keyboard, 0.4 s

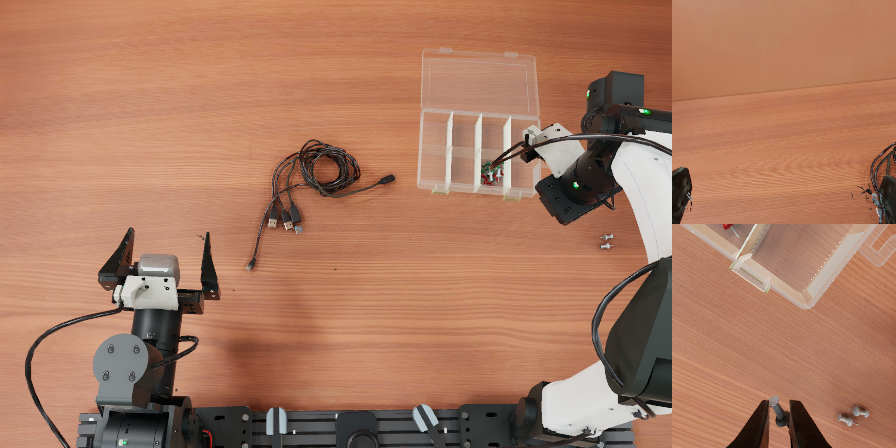R 319 793 273, 1 100 2, 87 -2 49, 11. L -224 708 199, 2 9 100, 99 13 -3, 93. Camera 881, -1 96 30, 100 1 0

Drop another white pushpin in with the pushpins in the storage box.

R> a42 f2 w38 e9 x5
